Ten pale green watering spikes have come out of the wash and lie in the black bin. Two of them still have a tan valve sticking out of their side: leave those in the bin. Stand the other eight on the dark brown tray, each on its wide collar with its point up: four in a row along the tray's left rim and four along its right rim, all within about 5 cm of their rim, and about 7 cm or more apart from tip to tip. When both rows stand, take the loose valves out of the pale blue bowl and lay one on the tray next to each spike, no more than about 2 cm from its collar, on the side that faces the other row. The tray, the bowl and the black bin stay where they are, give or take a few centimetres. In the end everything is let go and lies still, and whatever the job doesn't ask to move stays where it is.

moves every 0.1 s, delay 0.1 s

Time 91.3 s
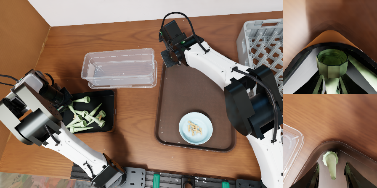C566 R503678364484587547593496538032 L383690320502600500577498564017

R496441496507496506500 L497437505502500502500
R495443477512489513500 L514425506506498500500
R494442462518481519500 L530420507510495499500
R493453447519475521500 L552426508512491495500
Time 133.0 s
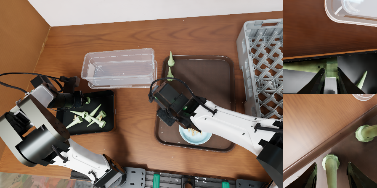C566 R491684307468588534569497572038 L403685325519592534598481497014

R498472500 L495457495
R498461501502500502500 L496436498502499502500
R497449503504500504500 L502420507505506508500
R496441504504500505500 L507415512507513513500
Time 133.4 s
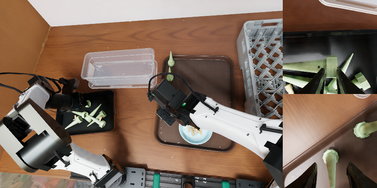C566 R492677306471590532569497572038 L405674319522594527597477500014

R498440503499500506500 L523429506505525521500
R501441501494499507500 L533442503504535527500
R503443500488499510500 L539451498505540531500
R502443497484498513500 L539454495506541533500
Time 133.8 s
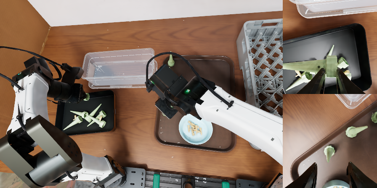C566 R494661307471592525571503571038 L418657319511597521595496469014

R501444495482497516500 L543458490507540534500
R499448494480497517500 L546465485506540533500
R498457493478497518500 L549471483508539533500
R497462493477497519500 L549473484511537533500
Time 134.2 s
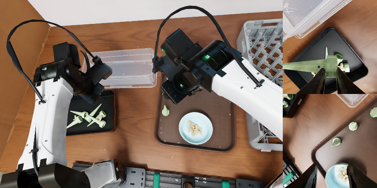C566 R498643307459591507571527565038 L438647316492596528566526430014

R498463492480497519500 L547477485514536532500
R498461493484498519500 L544479489518534531500
R496467496487498518500 L544482490522533529500
R494475500488499517500 L547483490524533527500
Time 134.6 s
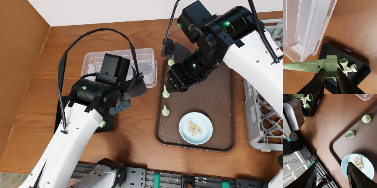C566 R500631306446584491567549555038 L460644309481586548517551416014

R487490502491498513500 L548484490527531524500
R482501503495497509500 L549484492529529522500
R484502500497497506500 L535484495524520516500
R489500499498498504500 L522483498520513512500
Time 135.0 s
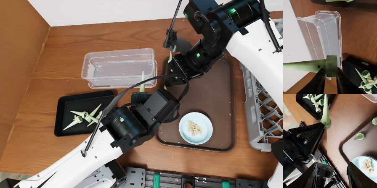C566 R498630308439578486563558551038 L480645304489568573474569432014

R492497497499498503500 L508485502514506507500
R493497496499498503500 L502488503509502505500
R493498496499498503500 L498489503505500502500
R493499496498498503500 L500489503504500500500
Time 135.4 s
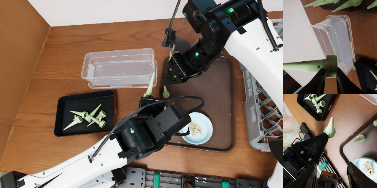C566 R498629308438578487563559551038 L482643304489560579467573440014

R494500496 L500490502503500500500
R495500497 L501490502503500499500
R498500498 L501491502
L502492501
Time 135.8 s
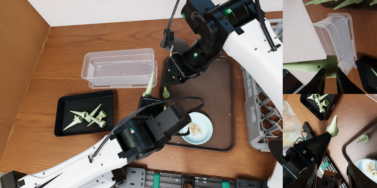C566 R496629307437576484561561551038 L481643304488559580466573441014

L502493501
L502493501
L502494501
L502495501
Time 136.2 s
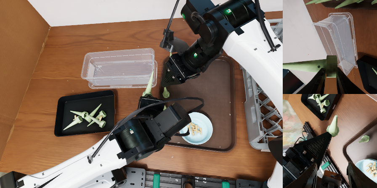C566 R496629307437576484560561551038 L482642304488558581466574442014

L502496501
L501498500
hold
hold
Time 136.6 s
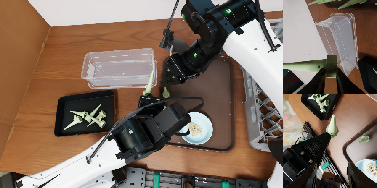C566 R496629307437576484560561551038 L482641304489558581467575442014

hold
R492506504
R484511507
R473519511498501498500
R467522513497502498500
R471518514498503498500
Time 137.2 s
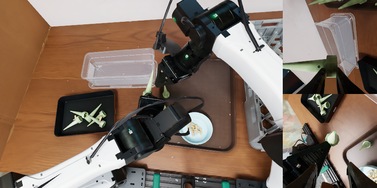C566 R488635310436575483559561553038 L482641304489558581467575442014

R478512512499503498500
R485505511501503498500
R488502510502503499500
R494500507502503499500
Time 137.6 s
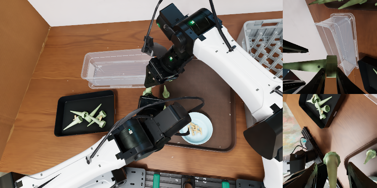C566 R481639313437575482559562552038 L482641304489558581467575442014

R498499505501503499500
R500498504501502498500
R500498504
R500499504
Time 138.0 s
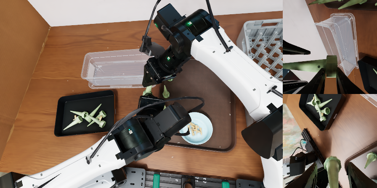C566 R481639314436575483559562552038 L482641304489558581467575442014

R501499502
R501500501500502499470
R501499501500501499470
R500499500500501499487
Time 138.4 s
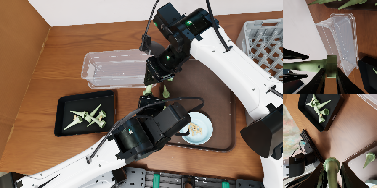C566 R481639314437576484561561551013 L482641304489558581467575442014

R500499500500501500495
R500500500500501500495
R500500500500500500495
R500500500500500500504 L500501500500500501520
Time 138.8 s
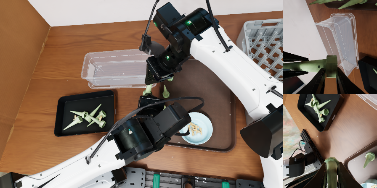C566 R481639314437576484561561551013 L482641304489557581467575443014

L500501500500500501520
L500501500500500501511
hold
hold
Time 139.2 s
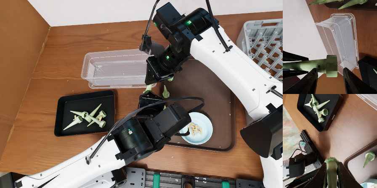C566 R481639314438577484562561550013 L482641304489557581467575443032

hold
L503489493500500499500
L506477485501500498500
R507500512501501499500 L498479483498493496500
R515501524502502498500 L486488485494485496500
R537511536507510493500 L466510497486474494500
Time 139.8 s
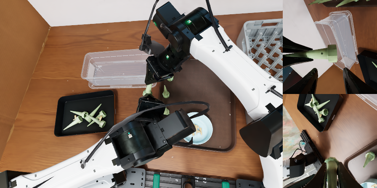C566 R481638315438577484562560550013 L479635298483561577463569438032

R558522544511518487500 L454525507480466491500
R575527542513524481500 L444536511474462488500
R581519537514527479500 L444541508471463486500
R582513536515529479500 L447543506471465481500
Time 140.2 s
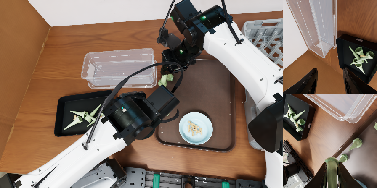C566 R499649330448586504578545543013 L460643303460576551501556417032

R584514537515530478500 L450543505472468477500
R585521536513532478500 L455541506477469472500
R586524535512533477500 L460538507481470469500
R585528533511533478500 L464534509487472468500
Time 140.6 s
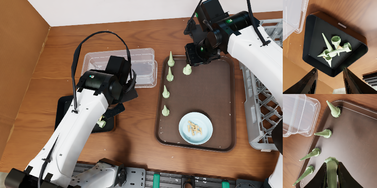C566 R523657343471591530595523523013 L438655306464593511549529418032

R583530531511532479500 L467530511492474467500
R578536527509528483500 L459526514498477470500
R573542523507524485500 L451524517501480472500
R559540515503519488500 L464529514503488479500
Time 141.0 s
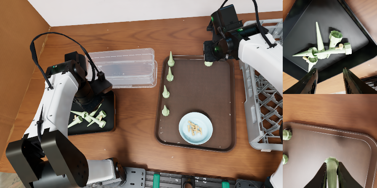C566 R545667355495588548600506498013 L419664309488599495579507439032

R546541507499515490500 L481535510504496484500
R529528500498510493500 L499525504502501489500
R519515498499507496500 L507518497500502490500
R514507497499505497500 L508512495499502492500
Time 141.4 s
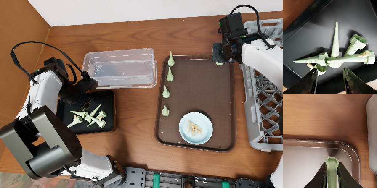C566 R553676357505588548599500489013 L412670313496600499582502443032

R513506498499504498500 L507510495499501493500
R513506497499504498500 L506510495499501494500
R512506497499504498500 L506510495499501494500
R510505497499503498500 L505508495499501495500
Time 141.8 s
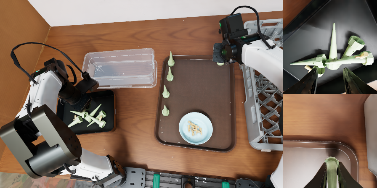C566 R555677357507588547599499487013 L413672312499600498582500443032

R506503499 L504505497500500497500
R503501500 L502502499
hold
hold
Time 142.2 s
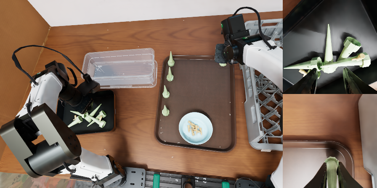C566 R557677356509588547599497486013 L414673312502600498582497443032

hold
hold
R500510497500501500500 L497509498
R500519495 L494518497500501501500
R500521493 L495528495
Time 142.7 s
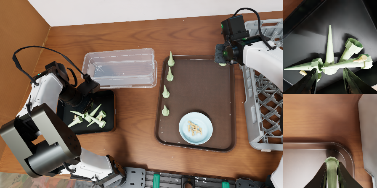C566 R557679356509587548599498485013 L413675312502600500582499443032

R499518495 L497534495
R499510497 L500534495497501500500
R498505499 L501531495497500500500
R498504498 L500522497
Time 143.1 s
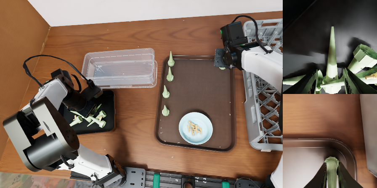C566 R557683355510587548599498484013 L412687311502600500582499442032

R498504498 L500516497
R498504498 L500508498
R498504498 L500504498
R498504498 L500502498
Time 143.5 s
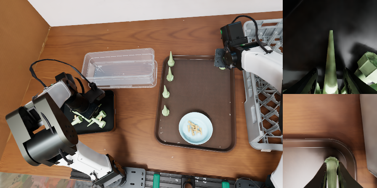C566 R557683355510587548599498484013 L412690311502600499582498442032

R499504498 L499502499
R500504498499500499526 L499502499499500501477
R500504498499500499526 L499502499499500501477
R500502499499500499514 L499501499499500501489
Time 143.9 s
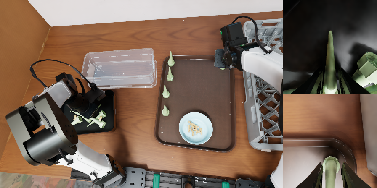C566 R557685354510588546599497484038 L412690311502600499582497442015

R500495502 L499501499499500501494
R499494503 L499501500499500501495
R499494503 L500501500499500500495
R499481503 L504500506499500500504
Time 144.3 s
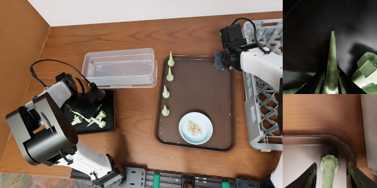C566 R558685354511588546599496484038 L412690311502600499582497442015

R499469503 L508499512
R498447507504500501500 L511497518
R497428510506500501500 L514495523
R487420501506493505500 L513483519
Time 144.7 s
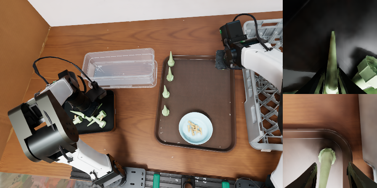C566 R558680351512592538599494484038 L414690314500600496581498441015

R478421492505485510500 L509472514
R465434476501475515500 L504455511504498499500
R455445468498467519500 L501441514506499500500
R448451463498463521500 L514428516516499501500
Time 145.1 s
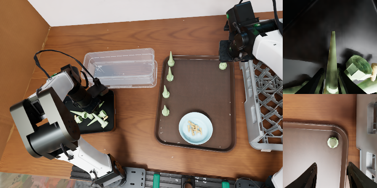C566 R552662344498594535600502499038 L416683313503599489581491442015

R445452461499461524500 L527422517524499501500
R442451459501460526492 L547425511530500496500
R439450458502460528492 L559433506532500492500
R437451456504461529500 L569445499530501486500
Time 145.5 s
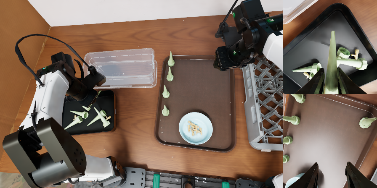C566 R538654330469593520592525529031 L426660316500599516580509441015

R436453455504462530500 L573451498529501482500
R437455453505464532500 L576457496527503478500
R438457451505465533500 L579460494525504475500
R439459452504468534500 L581466491522507471500
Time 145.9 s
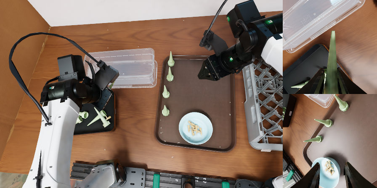C566 R520644318441581505569546556031 L449647316516587546578518440015

R440462451502469534500 L582470489520509467500
R447468468502478526500 L580476487515511466500
R455473484502486519500 L577480484511513467500
R471480493502493512500 L560485484505511473500
